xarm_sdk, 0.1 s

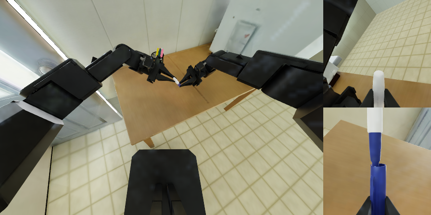R 565 -79 112, -43 85 -30, 81 51 29, 11. L 504 -25 207, -40 -90 -18, -68 42 -60, 9. Base. Camera 220 25 470, 50 -1 -87, -1 -100 0
right.set_servo_cartesian([565.1, -78.7, 111.9, 136.1, -65.1, 163.5])
right.set_gripper_position(97)
left.set_servo_cartesian([503.8, -24.7, 206.8, -106.9, -50.9, 169.3])
left.set_gripper_position(80)
base.move(0.0, 0.0, 0.0)

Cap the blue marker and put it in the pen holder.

right.set_servo_cartesian([564.3, -78.8, 109.3, 136.6, -65.1, 162.9])
right.set_gripper_position(22)
left.set_servo_cartesian([505.8, -24.7, 203.1, -106.9, -50.9, 169.3])
left.set_gripper_position(20)
